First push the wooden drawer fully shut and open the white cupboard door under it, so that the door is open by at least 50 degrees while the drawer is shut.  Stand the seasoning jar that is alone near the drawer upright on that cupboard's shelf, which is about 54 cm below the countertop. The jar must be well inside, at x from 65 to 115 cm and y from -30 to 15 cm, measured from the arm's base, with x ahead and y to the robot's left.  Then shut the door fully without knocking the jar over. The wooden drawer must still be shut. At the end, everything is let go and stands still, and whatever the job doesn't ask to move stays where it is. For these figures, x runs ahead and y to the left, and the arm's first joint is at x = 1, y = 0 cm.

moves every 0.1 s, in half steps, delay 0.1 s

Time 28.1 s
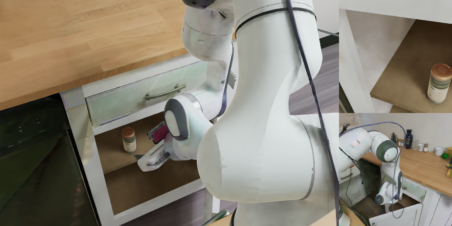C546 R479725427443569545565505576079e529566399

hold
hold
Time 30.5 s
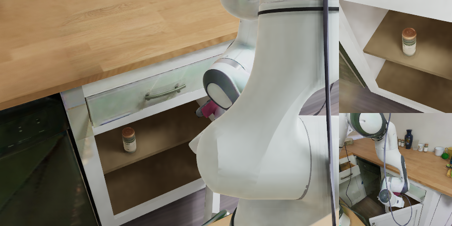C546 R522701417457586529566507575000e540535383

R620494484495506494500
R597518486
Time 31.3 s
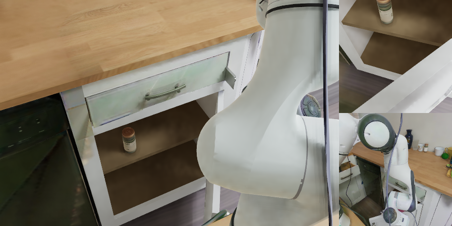C546 R546715413461588528569508572000e550547390

R475520507
R472506506501502502500
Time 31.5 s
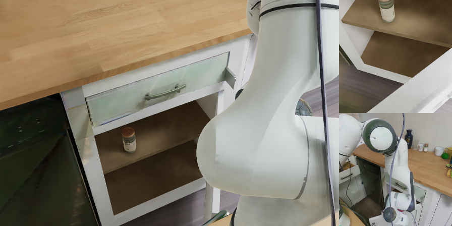C546 R543718414462588528569507572000e548550392

R464504508501504506500
R448504511502508510500
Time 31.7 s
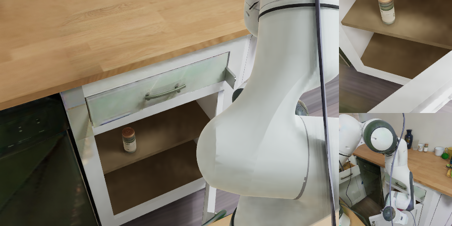C546 R540718415461588528570508571000e547550393

R440504512501510513500
R429504518503512516500
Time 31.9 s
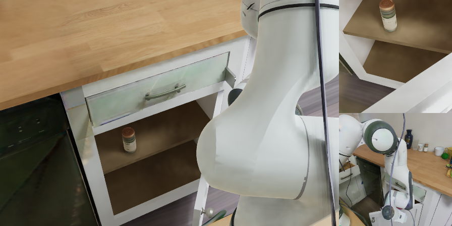C546 R534718416458586530572510569000e546550393

R424504522504512518500
R423504529506514517500e480516509
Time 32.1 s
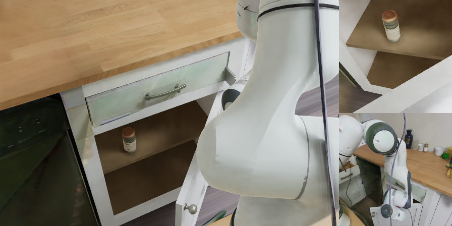C546 R527718417454583533574514566000e546551393

R427504532503514516500e478518510
R430504539503514516500
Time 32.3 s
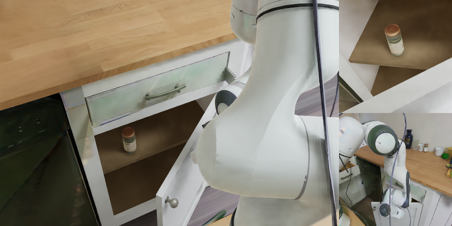C546 R519718420451579537576518562000e544553394

R430504543506514517500
R436504547506516517500
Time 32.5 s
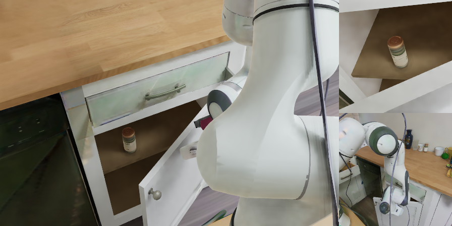C546 R512718424448575541578522558000e542554395

R441504545505516515500
R451504547504514514500
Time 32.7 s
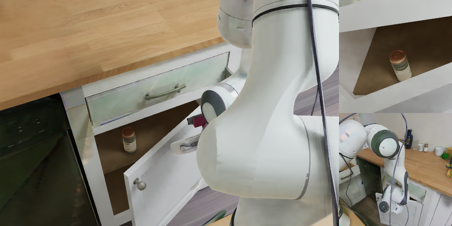C546 R505718429446571545580526554000e541556396

R454504548506512513500
R461504544505512511500e486522509
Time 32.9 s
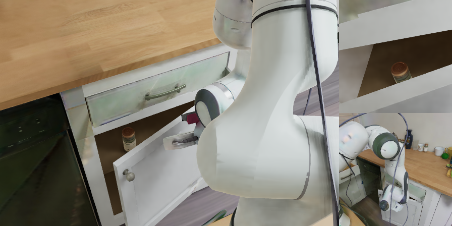C546 R500718434445567549581529551000e541558397

R466504540505512511500e485522507
R470504536504510509500
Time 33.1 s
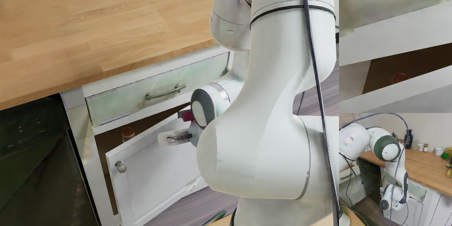C546 R496718438444564553582532548000e540560398

R474506534503508507500
R483506530503508505500
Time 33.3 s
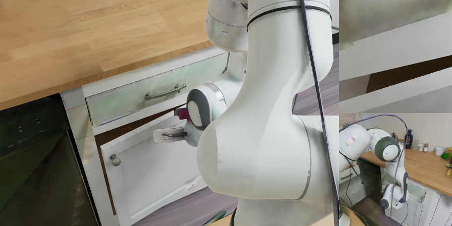C546 R493717442444561556582534546000e538562398

R485504525503506505500
R490504516
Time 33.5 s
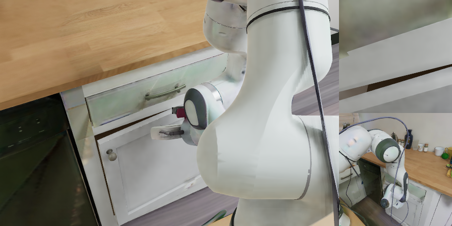C546 R491718444444560558583535544000e538563399

R494504511501502502500
R498504505
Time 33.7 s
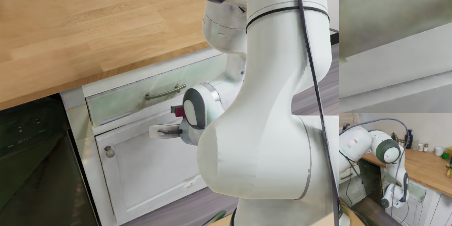C546 R490718446444559558583536544000e538564399

R499504503
R500504500
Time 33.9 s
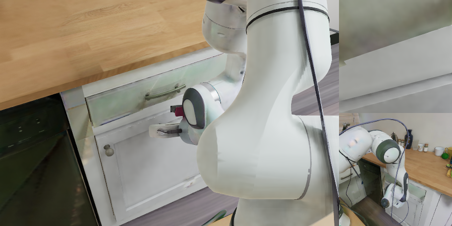C546 R490718446444558559583536543000e538564399

hold
hold
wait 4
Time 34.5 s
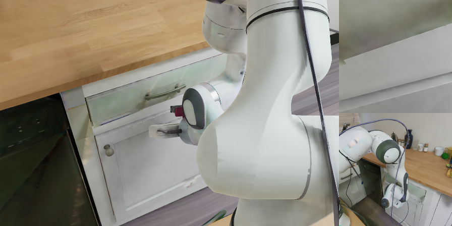C546 R490718446444558559583536543000e538564399

hold
hold
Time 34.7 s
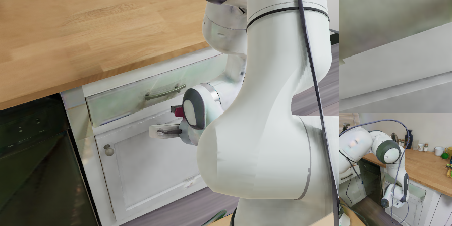C546 R490718446444558559583536543000e538565399

R496500506
R494500511
R495502509
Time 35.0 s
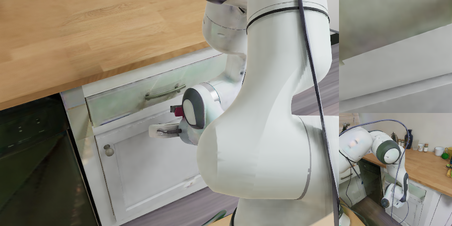C546 R490718447444558559583536543000e538565399

R496502511
R495502509
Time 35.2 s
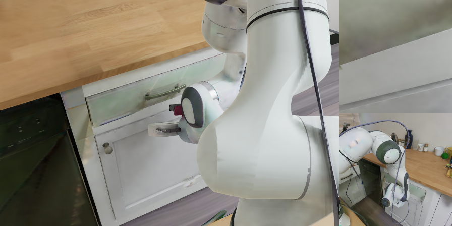C546 R489718448444558559583536543000e538565399

R495500509
R493500508
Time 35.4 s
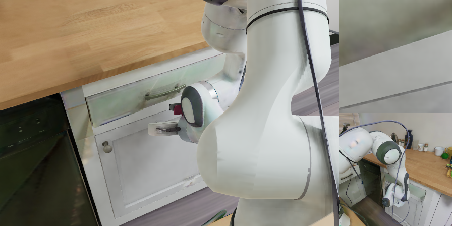C546 R489718449444559559583536543000e538565399

R491498513
R491498515
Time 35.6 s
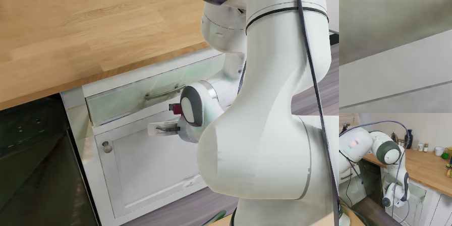C546 R489718449444559558583536543000e538565399

R490498520
R500500500500500500500
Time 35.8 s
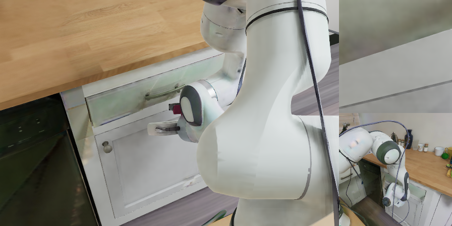C546 R489719449445560558583536543000e538565399

hold
hold
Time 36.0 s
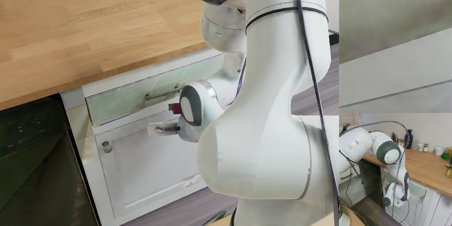C546 R489719449445560558583536543000e538565399

hold
R505496491500500500540
R508492483500500500540
R518482463500500500540
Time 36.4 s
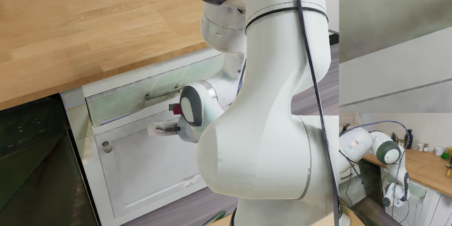C546 R489719448445560558583536543020e538565399

R525474449500500500540
R533468438500500500535
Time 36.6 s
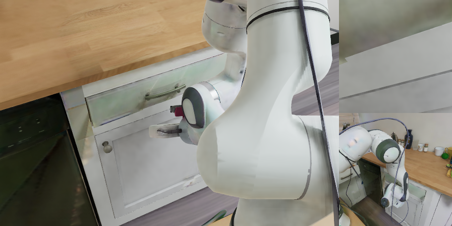C546 R491717444445560558583536543052e538563398

R532464441501500502520
R526466446501500502506
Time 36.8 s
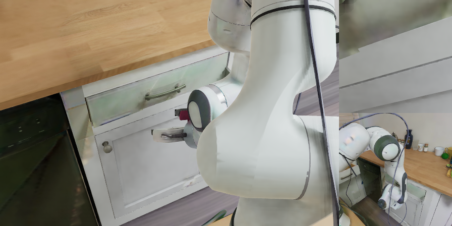C546 R494714438445560558583536542076e540559397

R524470452
R515478466
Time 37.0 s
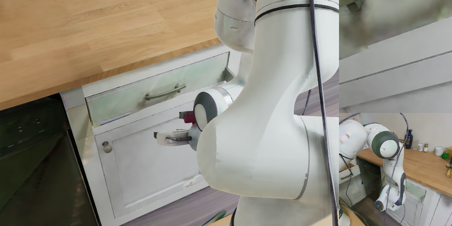C546 R497711432445560558583536542079e542555396

R510484478
R503494492
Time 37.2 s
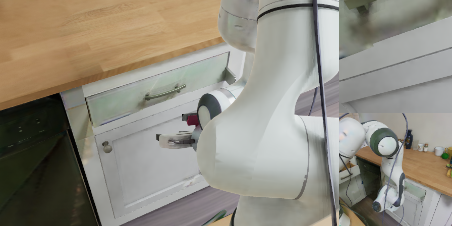C546 R499709429445560558583536542079e543553395

R500498496
hold
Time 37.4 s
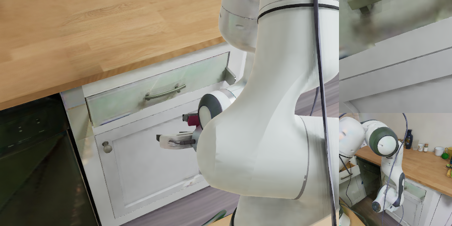C546 R499709429445560558583536542079e543553394

hold
hold
hold
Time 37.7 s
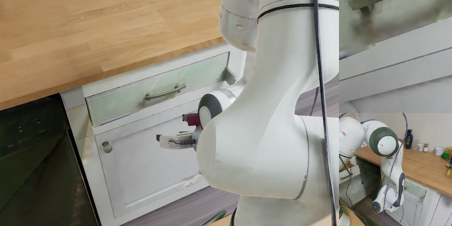C546 R499709429445560558583536542079e543553394

hold
hold
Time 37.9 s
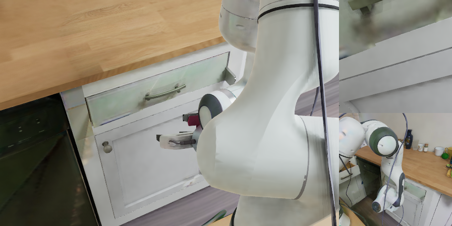C546 R499709429445560558583536542079e543553394

hold
hold
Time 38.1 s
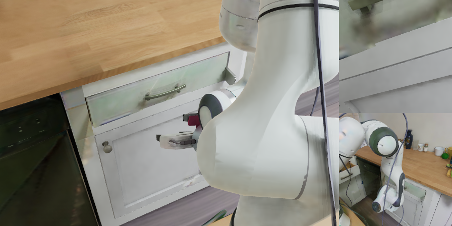C546 R499709429444560558583536542079e543553394

hold
hold
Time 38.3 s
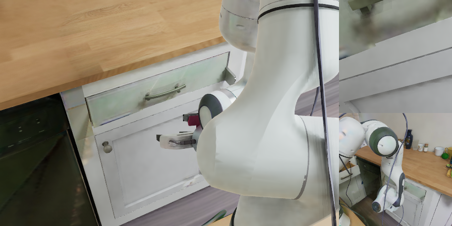C546 R499709429444560558583536542079e543553394

hold
hold
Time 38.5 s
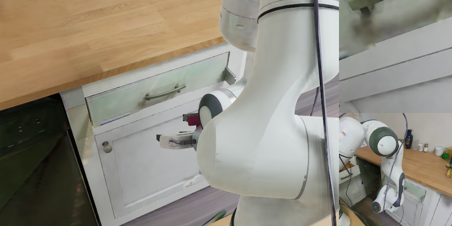C546 R499709429444560558583536542079e543553394

done
